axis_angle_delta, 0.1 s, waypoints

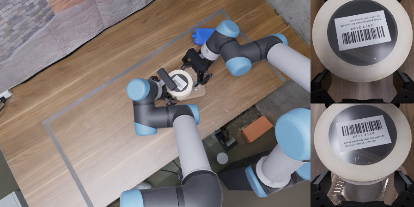R 532 -132 128, 0 49 -87, 100 0 0, 79. L 532 -22 120, 0 -49 -87, -100 -1 1, 79. Camera 238 248 1252, 24 -16 -96, -57 -82 0

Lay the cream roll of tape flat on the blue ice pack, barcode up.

right position: 0.6 -0.7 0.0; rotation: 0.84 0.11 -0.53 0.3; gripper: 7.9
left position: 0.8 -1.4 0.5; rotation: -0.93 -0.05 -0.36 0.9; gripper: 7.9
